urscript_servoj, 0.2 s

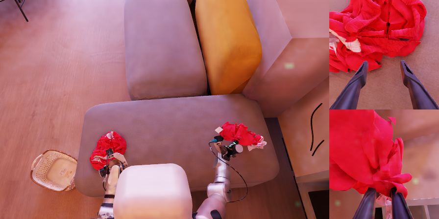R joints -35 -34 8 53 -37 -23 18, 355 -430 150, 72 -69 -9, -13 -25 96, 11. L joints -15 8 -7 9 -11 29 45, 310 210 64, 60 25 -76, 38 -92 -1, 42. Camera 61 -43 1120, 44 -2 -90, -6 -100 0
servoj([-0.6187, -0.5888, 0.1354, 0.9320, -0.6380, -0.4068, 0.3089]) # right
rq_move(190) # right
servoj([-0.2561, 0.1319, -0.1141, 0.1535, -0.1892, 0.5047, 0.7849]) # left
rq_move(5) # left

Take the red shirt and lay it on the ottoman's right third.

servoj([-0.4843, -0.5909, 0.1234, 0.8703, -0.6397, -0.4409, 0.3513]) # right
rq_move(255) # right
servoj([-0.2523, 0.1282, -0.1109, 0.1529, -0.1898, 0.4999, 0.7874]) # left
rq_move(2) # left
